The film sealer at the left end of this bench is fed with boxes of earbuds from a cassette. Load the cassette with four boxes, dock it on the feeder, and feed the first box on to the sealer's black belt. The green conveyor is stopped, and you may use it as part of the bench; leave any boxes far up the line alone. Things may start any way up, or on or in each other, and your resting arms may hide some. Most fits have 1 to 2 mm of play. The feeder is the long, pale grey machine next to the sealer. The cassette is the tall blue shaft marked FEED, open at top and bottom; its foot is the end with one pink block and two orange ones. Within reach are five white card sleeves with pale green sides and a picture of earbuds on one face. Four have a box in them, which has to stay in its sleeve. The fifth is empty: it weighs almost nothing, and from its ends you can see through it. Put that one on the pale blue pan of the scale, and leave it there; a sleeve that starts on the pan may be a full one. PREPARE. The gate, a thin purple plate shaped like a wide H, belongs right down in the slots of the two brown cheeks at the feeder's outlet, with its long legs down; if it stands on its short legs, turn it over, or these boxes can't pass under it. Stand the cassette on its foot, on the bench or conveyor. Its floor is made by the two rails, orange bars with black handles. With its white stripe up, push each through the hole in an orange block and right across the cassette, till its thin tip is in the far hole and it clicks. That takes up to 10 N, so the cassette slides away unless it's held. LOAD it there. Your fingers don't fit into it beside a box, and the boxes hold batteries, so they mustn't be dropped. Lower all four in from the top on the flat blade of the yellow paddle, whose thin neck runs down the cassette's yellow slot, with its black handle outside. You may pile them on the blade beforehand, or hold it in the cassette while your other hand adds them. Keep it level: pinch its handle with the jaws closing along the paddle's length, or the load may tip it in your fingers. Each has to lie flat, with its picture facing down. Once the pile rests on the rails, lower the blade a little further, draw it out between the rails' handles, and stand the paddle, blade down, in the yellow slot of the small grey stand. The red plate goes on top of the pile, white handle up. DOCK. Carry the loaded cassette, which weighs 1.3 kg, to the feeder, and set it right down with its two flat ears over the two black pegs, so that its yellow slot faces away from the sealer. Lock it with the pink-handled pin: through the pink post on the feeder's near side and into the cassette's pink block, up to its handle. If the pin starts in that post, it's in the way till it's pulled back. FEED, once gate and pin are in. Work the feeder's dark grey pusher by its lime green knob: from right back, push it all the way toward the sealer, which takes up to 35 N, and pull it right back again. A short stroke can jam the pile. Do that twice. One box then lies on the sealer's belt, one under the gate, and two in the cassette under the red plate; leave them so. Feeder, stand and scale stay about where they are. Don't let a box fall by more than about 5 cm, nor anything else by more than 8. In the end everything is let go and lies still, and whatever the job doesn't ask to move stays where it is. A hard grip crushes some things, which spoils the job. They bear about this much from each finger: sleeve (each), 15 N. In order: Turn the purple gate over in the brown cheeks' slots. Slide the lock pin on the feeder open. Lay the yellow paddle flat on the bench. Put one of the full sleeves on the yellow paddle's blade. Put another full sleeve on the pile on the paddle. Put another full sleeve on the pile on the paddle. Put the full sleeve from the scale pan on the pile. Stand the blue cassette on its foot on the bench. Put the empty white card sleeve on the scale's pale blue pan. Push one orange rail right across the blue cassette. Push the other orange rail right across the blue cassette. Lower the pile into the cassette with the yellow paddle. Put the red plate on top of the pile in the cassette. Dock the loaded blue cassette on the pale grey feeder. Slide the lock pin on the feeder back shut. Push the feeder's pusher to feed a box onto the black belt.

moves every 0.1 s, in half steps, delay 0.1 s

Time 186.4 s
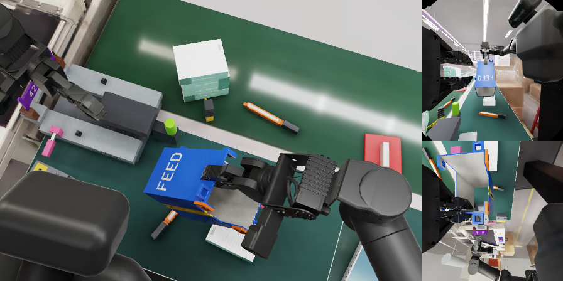C570 R495723315433570525435429528004e572676228 L443727347582508443493600504030e349684340

R497462519512500536498 L503504495
R497462519512500536498 L501504498
R496464518513500534498 L501504498
R496464518513500534498 L503504497
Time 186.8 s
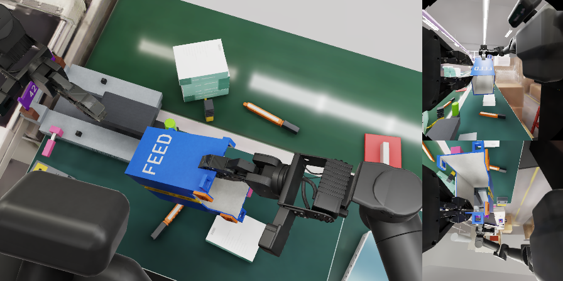C570 R494714319416545531458411518004e572677228 L443727347582508443493600504030e349684340

R494462518514498536498 L503504495e503490503
R494462518512498536498 L503504495e503490503
R493464514511498532498 L501504496
R495470512510500528498 L501502498
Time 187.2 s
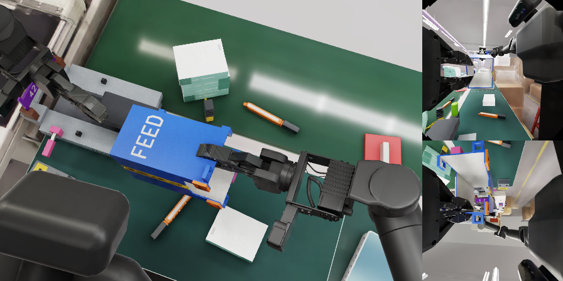C570 R493706322408520533481402507004e573677231 L444727346582508443493600504030e349682340

R497476511508500523498 L501502498
R500488508504500514498
R500490506503500512498 L499504498
R498486507504500514498 L499504498
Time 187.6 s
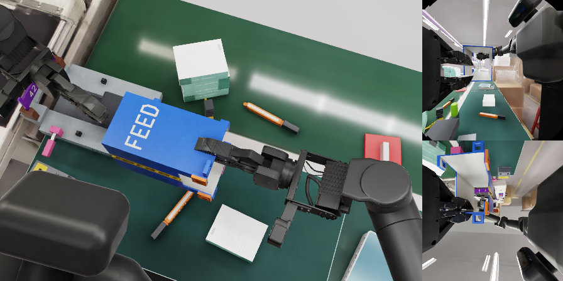C570 R492702324406507534493400503004e573677234 L444727346582508443493600503030e349682340

R498484507504500514498 L499504498
R498484507504500514498e501512510
R498484507506500513498e501514512
R498486507506498513498 L499504498
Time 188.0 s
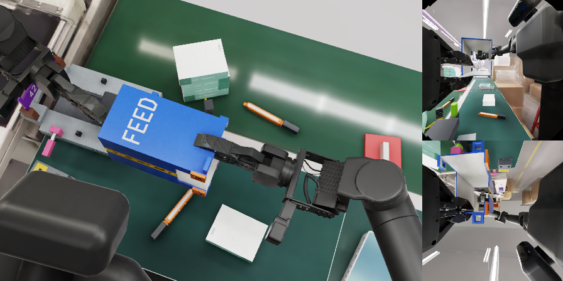C570 R491699325406498533502400499004e573678235 L444727346582508443493600504030e349682340

R499492504502500508498
R501494504
R501494502
R501492502
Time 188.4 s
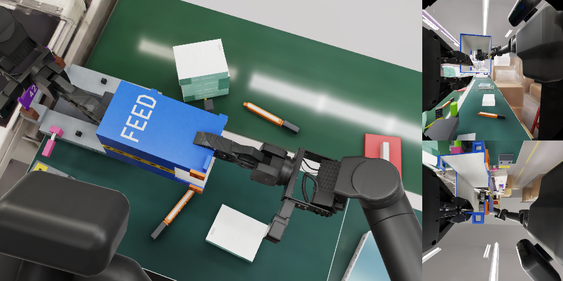C570 R491699325406494533505400498004e573679237 L444728346582508443493600503030e349683340

R501492502
R501492502
R500494500
hold
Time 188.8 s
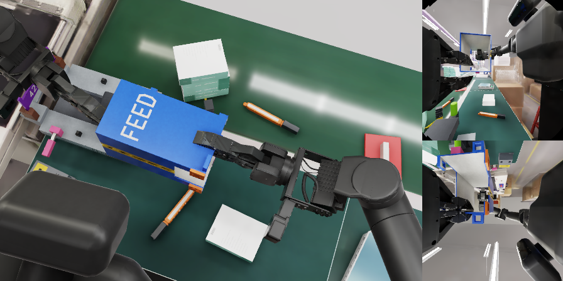C570 R491698325406494533506400498004e573679237 L444728346582508443493600504030e349683340

hold
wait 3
L521506484498502499500
L541514468496504499500
L549512460496506499500
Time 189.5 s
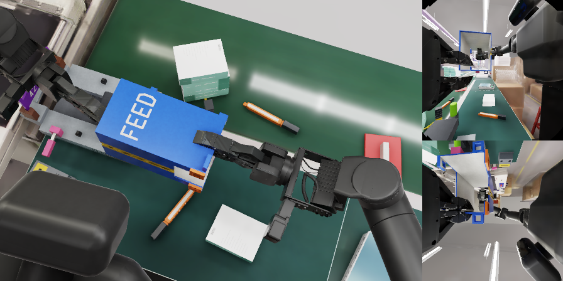C570 R491698325406493533507400498004e573679237 L447729344582508443493600503030e349683340

L541506466
L535502474
L521502484
L517498487
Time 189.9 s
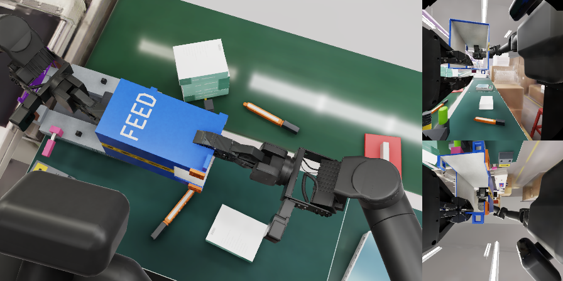C570 R491698325406493533507400498004e573679237 L454730339581507441493600502030e352685342

L518498489
L519496487
L516498490
L514498490502500499500
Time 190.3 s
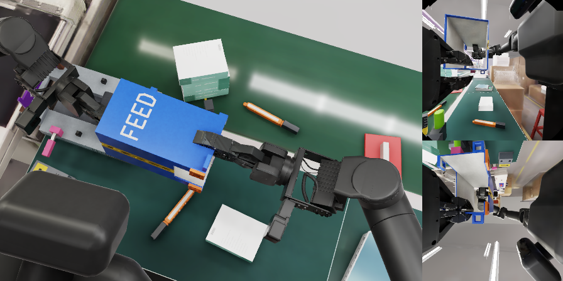C570 R491698325406493533507400498004e573679237 L458730337581507441493600502030e353685342

L514498490
L512496491
L511496493
L507498496
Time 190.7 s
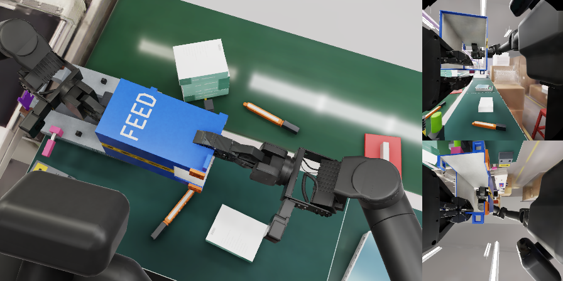C570 R491698325406493533507400498004e573679237 L460730335581507442493600503030e353685342

L503498497
hold
hold
L502498499500500500471
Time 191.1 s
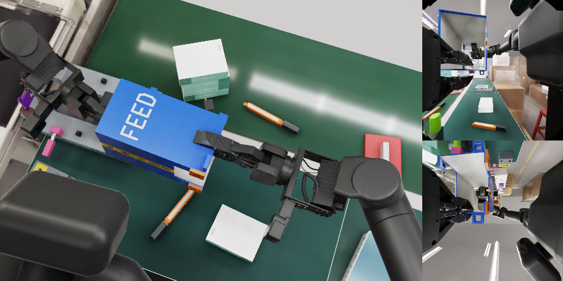C570 R491698325406493533507400498004e573679237 L461730335581507442493600503030e353685342

L502498499500500500471
L502498499499500498480
hold
hold
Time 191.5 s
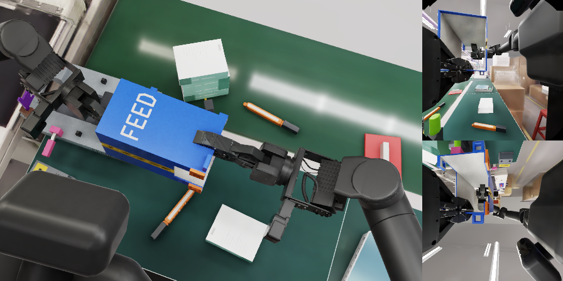C570 R491698325406493533506400498004e573679236 L461729335581507442494600503003e353685342

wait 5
R502500501500500500540
R504500501500500500540
R531508492499500498540
R557514481499500498540 L501494502
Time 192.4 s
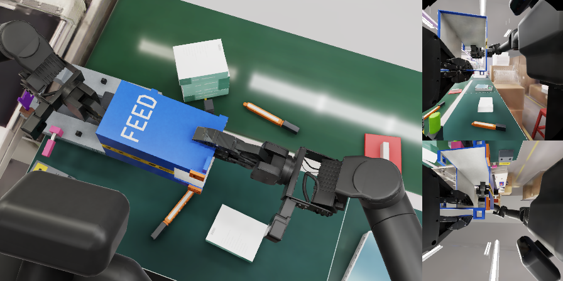C570 R492696325406491533508400497034e573679236 L461730334581507441493600503003e353685342

R573518478499502496540 L501494502
R573518478499502496540 L501494502
R544514488499502496540 L501496502
R530538488506494484531 L501492504502500499498
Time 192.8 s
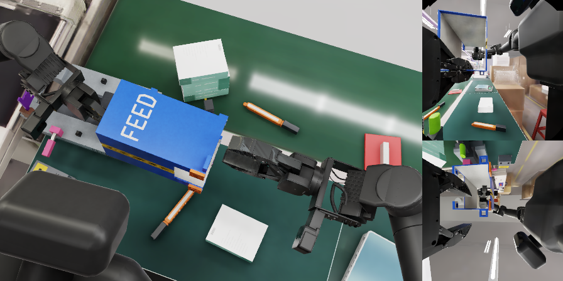C570 R505697321406491533509400497083e573678233 L461730334581507442494600503003e353685342

R529562478511486472519 L502490506
R524546488507490480508 L502492506
R526544487509490479500 L516504498506494513498
R532562479513486472500 L533514491507490527498
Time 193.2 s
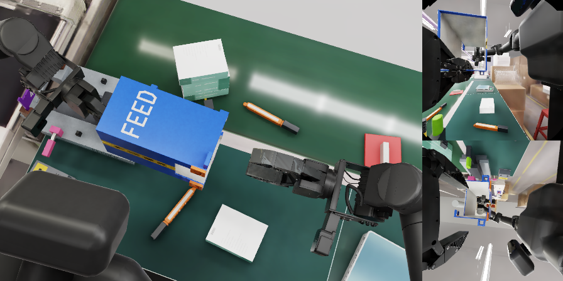C570 R510705317403501526497401490109e573678235 L462729336582509443492600504003e353684342

R525546485509490479500 L525508493505494519498
R525544485509490481500 L525512493505494519498
R534560479512488474500 L536520495507490527498
R524548483509490479500 L527512493507494519498
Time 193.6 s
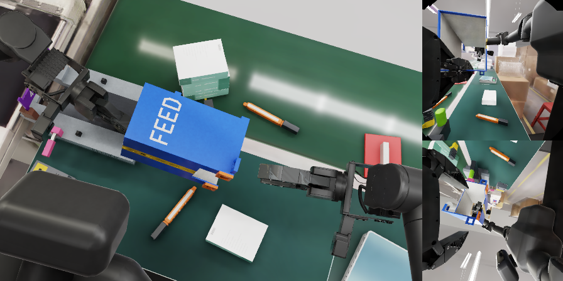C570 R516714313403513518483403481109e573678235 L468732335582526449474596507003e353681342

R524546481509490479500 L524514496507494519498
R533560477512488474500 L531524498507488527498
R526548481507490480500 L526516497505492519498
R526550481507490480500 L523518494505492519498
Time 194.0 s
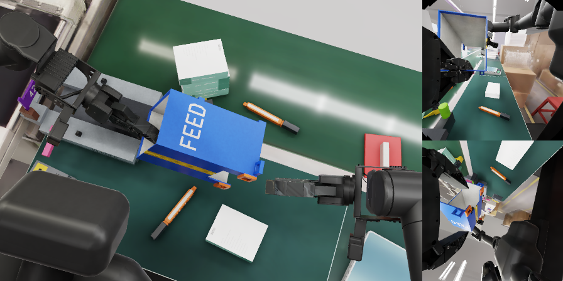C570 R521723309404526512471408471109e573677234 L474736335580541456459591509003e354677343

R535564474512486474500 L529528501507488527498
R527552478509490481500 L522518498505492519498
R528550480509490479500 L521522492502492522498
R537562476513486472500 L526536495500486531498
